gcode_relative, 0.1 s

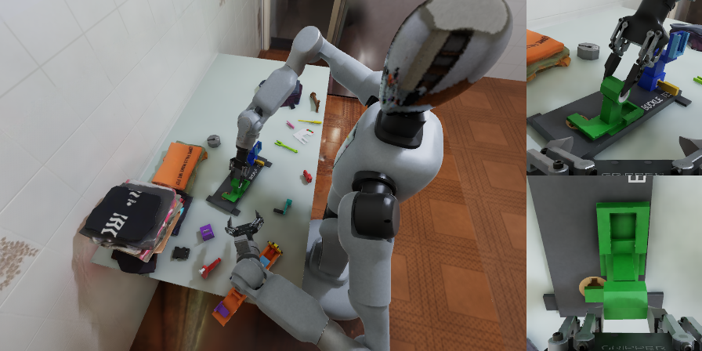R 477 26 104, 6 49 -87, -99 14 1, 40. L 372 169 146, 47 -78 -41, -81 -56 16, 102. Camera 134 540 1041, 21 -53 -82, -93 -38 0

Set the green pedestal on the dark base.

T1 G91 G1 X0.0 Y0.4 Z-0.1 A0.0 B0.0 C0.0 S0.0
